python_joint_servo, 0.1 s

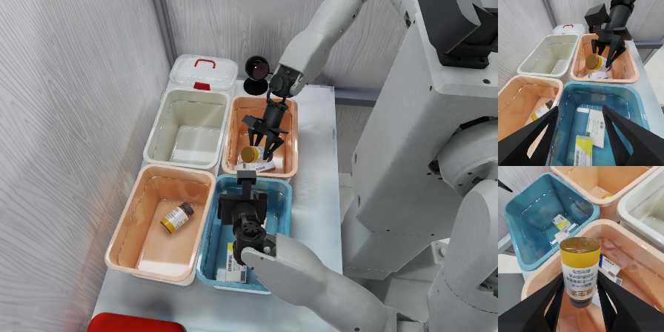R joints -53 -78 90 128 -73 -23 3, 384 -153 181, 27 65 -71, 77 -59 -25, 49. L joints -5 17 -10 -125 -22 32 78, 419 33 252, 21 -81 -54, -98 -17 -12, 70. Camera 351 451 1030, 6 -54 -84, -99 -11 0
right.servo_j([-0.920, -1.359, 1.579, 2.225, -1.272, -0.409, 0.046])
right.gripper.move(0.049)
left.servo_j([-0.086, 0.292, -0.167, -2.188, -0.377, 0.553, 1.369])
left.gripper.move(0.070)

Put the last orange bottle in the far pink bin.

right.servo_j([-0.915, -1.369, 1.579, 2.192, -1.192, -0.246, 0.162])
right.gripper.move(0.043)
left.servo_j([-0.065, 0.258, -0.168, -2.162, -0.331, 0.545, 1.383])
left.gripper.move(0.069)
